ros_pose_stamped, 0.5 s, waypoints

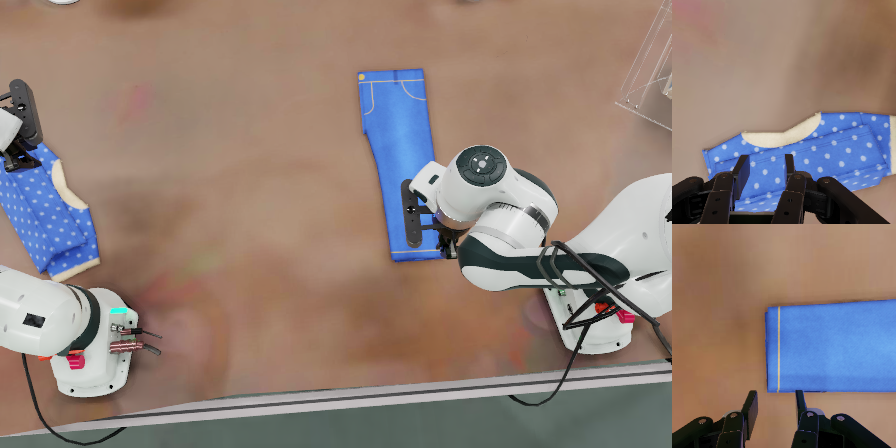R 107 -215 112, -3 0 -100, 100 0 -3, 38. L 339 610 157, 2 -4 -100, -97 -25 -1, 33. Camera -153 14 1202, 27 -2 -96, -8 -100 -1
right_pose: {position: {x: 0.1071, y: -0.2150, z: 0.1118}, orientation: {x: -0.706, y: -0.708, z: 0.011, w: 0.013}}
right_gripper: {position: 0.0380}
left_pose: {position: {x: 0.3386, y: 0.6098, z: 0.1569}, orientation: {x: 0.791, y: -0.611, z: 0.017, w: 0.010}}
left_gripper: {position: 0.0333}

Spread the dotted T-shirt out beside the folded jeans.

right_pose: {position: {x: 0.0855, y: -0.2110, z: 0.0286}, orientation: {x: -0.707, y: -0.704, z: 0.052, w: 0.050}}
right_gripper: {position: 0.0382}
left_pose: {position: {x: 0.3944, y: 0.6404, z: 0.0727}, orientation: {x: 0.515, y: -0.854, z: 0.069, w: -0.011}}
left_gripper: {position: 0.0247}
